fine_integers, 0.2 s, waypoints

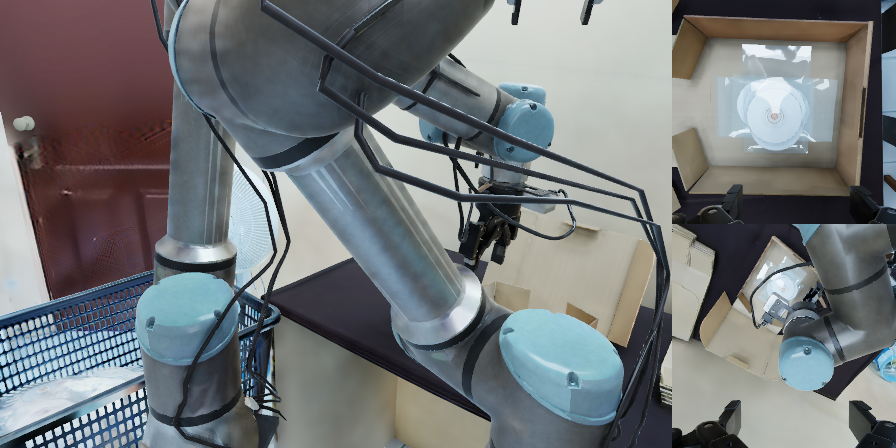R 320 -209 559, 47 2 -88, -1 100 1, 87. L 372 -161 151, 6 9 -99, -82 57 1, 87. Camera -459 -83 498, 92 22 -31, 23 -97 0
31953,-20926,55851,-35,26495,216,8699,37196,-16118,15105,-14181,26938,864,8681

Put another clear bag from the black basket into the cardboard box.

31951,-20931,55855,-30,26496,216,8703,37551,-14362,15903,-14192,26925,855,8724
